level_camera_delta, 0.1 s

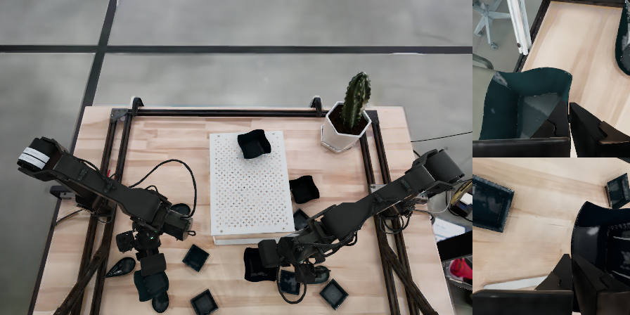R 108 892 119, -45 87 -21, -87 -48 -11, 0. L -252 929 115, -24 76 -61, -40 50 77, 0. Camera 1040, 0 90 43, 100 0 0

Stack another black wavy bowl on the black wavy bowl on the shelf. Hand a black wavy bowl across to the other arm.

R499486507500500501499 L506494507500498499499
